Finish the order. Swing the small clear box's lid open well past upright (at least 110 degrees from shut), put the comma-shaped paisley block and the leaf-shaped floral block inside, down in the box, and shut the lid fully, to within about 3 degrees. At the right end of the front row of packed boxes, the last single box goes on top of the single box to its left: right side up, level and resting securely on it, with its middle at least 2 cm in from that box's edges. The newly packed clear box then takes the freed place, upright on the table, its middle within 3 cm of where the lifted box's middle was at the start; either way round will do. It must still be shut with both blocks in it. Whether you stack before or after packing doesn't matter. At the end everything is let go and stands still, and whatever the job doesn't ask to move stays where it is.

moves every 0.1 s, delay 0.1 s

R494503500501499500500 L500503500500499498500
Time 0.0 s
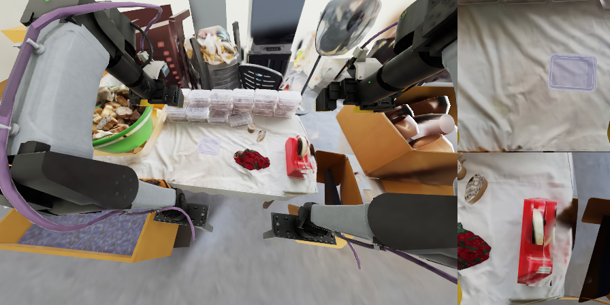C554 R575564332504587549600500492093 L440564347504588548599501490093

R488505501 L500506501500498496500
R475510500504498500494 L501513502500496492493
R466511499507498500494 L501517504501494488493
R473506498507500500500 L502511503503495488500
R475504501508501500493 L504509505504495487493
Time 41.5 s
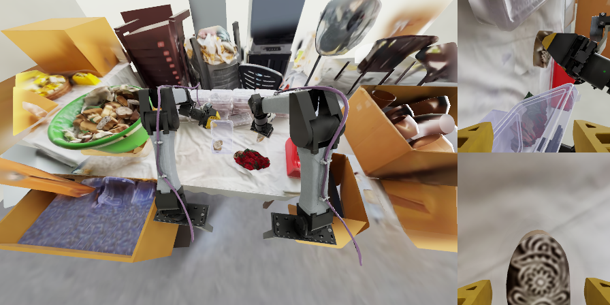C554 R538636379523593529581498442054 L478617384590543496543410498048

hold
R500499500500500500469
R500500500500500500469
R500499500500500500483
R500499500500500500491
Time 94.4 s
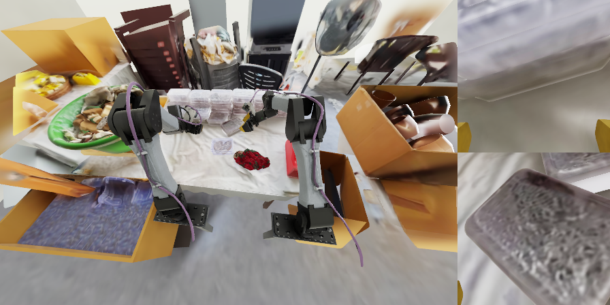C554 R510630391416554508524523594092 L439635402518561577593516466073

L538491491493501499481
L537495492491500499472
L535498493490499499482
L534498498491498499473
L535494504492498499481
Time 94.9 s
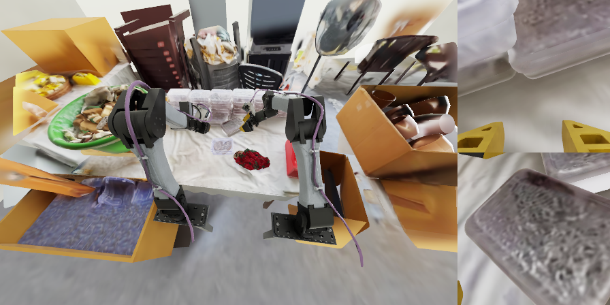C554 R510630391416554508524523594092 L457634396527569567590506457029

L532492511494497499481
L528495515495497499490
L516500518496496500491
L506508518497496502500
L498512517497496503500
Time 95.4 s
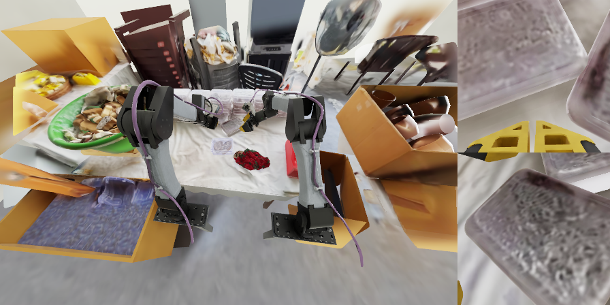C554 R510630391416554508524523594092 L472630397533572561589498454000

L496511517498496504500
L496507519500496503500
L497505521501497503500
R501500500 L497505519502497504500
R502499501 L496506517501497504500
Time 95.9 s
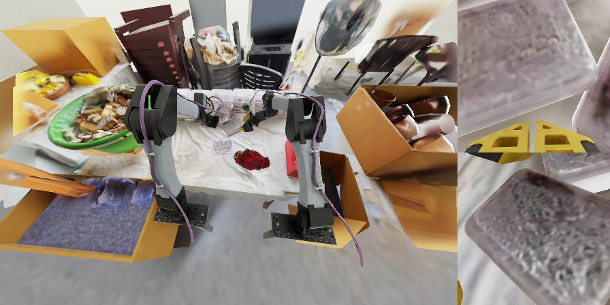C554 R510630391416554508524523594092 L472632401532574559590497456000

R505499501 L494505508501499504500
R507500500 L492504501502500504500
R509502498 L493503492502503503500
R509504496 L496501484502506503500
R507504494 L503493484504508503500
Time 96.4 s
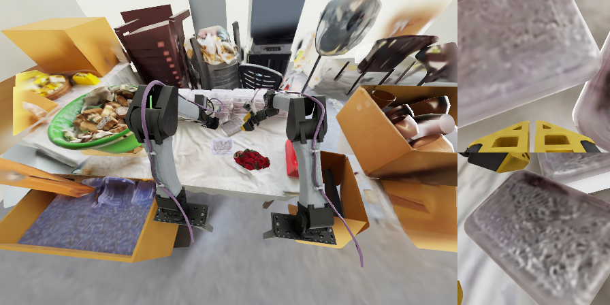C554 R511629392416554509525523594092 L472635397532577555589496454000

R505504492 L506486490507508502500
R504504491 L507486496507507502500
R503502491 L506491497507506502500
R503498493 L508493499506505502500
R503497493 L508493499506505502500
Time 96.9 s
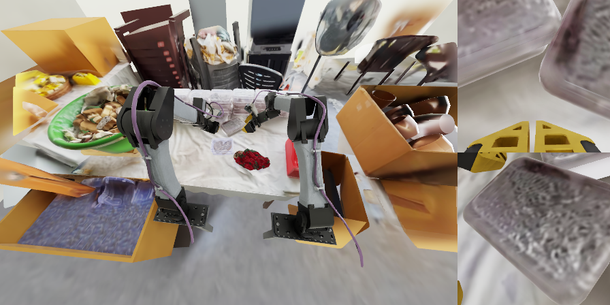C554 R513632391416554508525524594092 L473634390537577553585495448000

R503494495 L508491502507505502500
R502492496 L505490504507504502500
R502490496503499501500 L505491504507503502500
R502490496503499501500 L506491504507503502500
R502489495503499501500 L507492503507504502500
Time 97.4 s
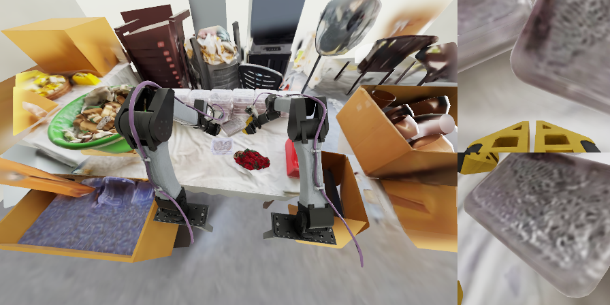C554 R514634389416555507525526593092 L476635386539577551583495444000

R501487497503499501500 L505491506507503502500
R501486497504499501500 L502491509507502502500
R501485498504499501500 L501491510507501502500
R501485499504500501500 L500491510506501502500
R501485499504500501500 L500491510506501502500
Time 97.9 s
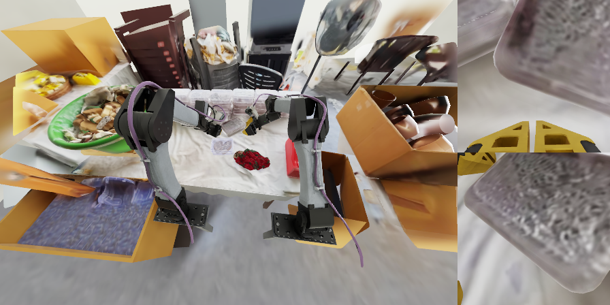C554 R514634388417555506524526593092 L477635385540577550581495442000

R501485499504500501500 L500491510506501502500
R500486500503500501500 L500491510506500502500
R500490501 L500492509505500502500
R499497499 L499494507504499501500
R499502498 L499496505
